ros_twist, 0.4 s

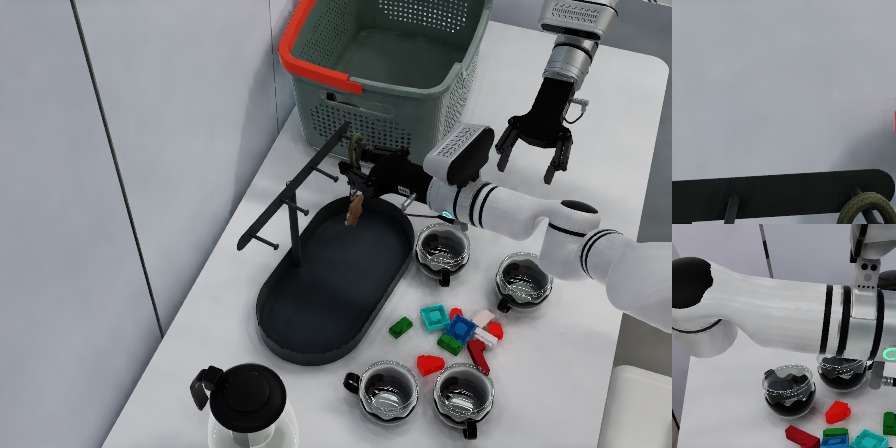R 319 -71 160, 10 92 -38, 97 -17 -15, 58. L 543 -10 150, 92 -30 -24, -31 -95 0, 24. Camera 271 814 1060, 22 -60 -77, -94 -34 0

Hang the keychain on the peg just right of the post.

right_twist: {linear: {x: 0.000, y: 0.000, z: 0.000}, angular: {x: 0.00, y: 0.00, z: 0.00}}
right_gripper: {position: 0.058}
left_twist: {linear: {x: -0.043, y: 0.012, z: 0.032}, angular: {x: 0.01, y: 0.00, z: 0.00}}
left_gripper: {position: 0.000}
